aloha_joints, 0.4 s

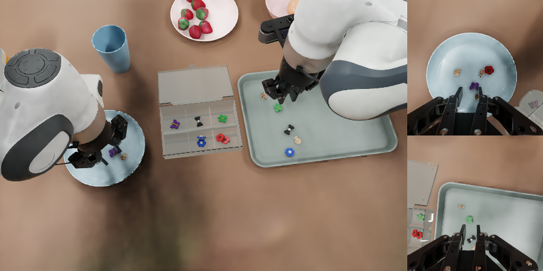R joints 23 25 17 -121 -17 145 43, 443 -154 71, 2 -3 -100, 14 -99 3, 25. L joints -27 16 -8 -145 5 160 -79, 371 260 34, -1 -1 -100, 63 -78 0, 36. Camera 110 74 750, 36 -4 -93, -13 -99 -1
[-0.476, 0.278, -0.133, -2.531, 0.094, 2.796, -1.371, 0.42, 0.397, 0.443, 0.300, -2.109, -0.300, 2.530, 0.758, 0.29]

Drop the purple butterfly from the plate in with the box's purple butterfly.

[-0.494, 0.310, -0.107, -2.505, 0.139, 2.803, -1.396, 0.42, 0.380, 0.437, 0.318, -2.115, -0.244, 2.540, 0.699, 0.30]
